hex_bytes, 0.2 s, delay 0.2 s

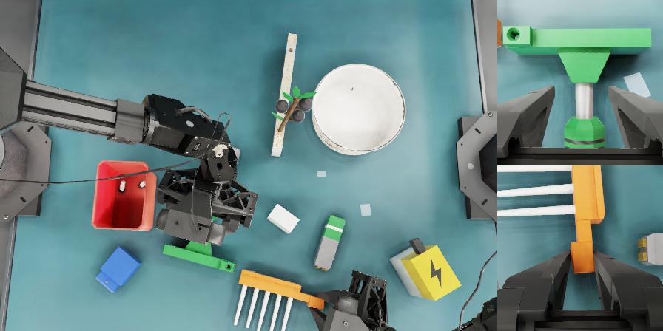R 116 763 -80, -59 76 28, 33 -9 94, 18. L -74 747 48, -14 84 -52, -96 0 27, 46. Camera 791, 0 98 20, 100 0 0

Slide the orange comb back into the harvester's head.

804809813800800800EF47E37F8827800800800443
